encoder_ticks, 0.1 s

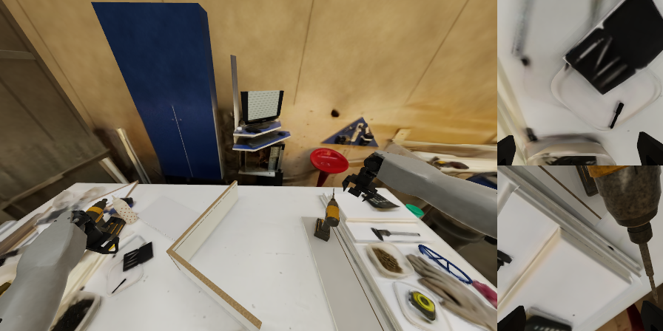R joints -70 -64 76 79 15 25 81, 645 -477 295, 5 -4 -100, 77 64 1, 83. L joints 2 43 21 -77 -59 55 99, 443 692 154, 0 0 -100, -19 -98 -1, 89. Torso joints -125. Base. Camera 153 59 821, 82 0 -58, 0 -100 0
1255,1325,2910,2944,2223,2330,2967,83,2066,2538,2283,1173,1380,2668,3176,89,-125,0,0,2048

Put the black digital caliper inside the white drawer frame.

1270,1296,2909,2947,2212,2297,2952,77,2066,2538,2283,1173,1380,2668,3176,89,-125,0,0,2048
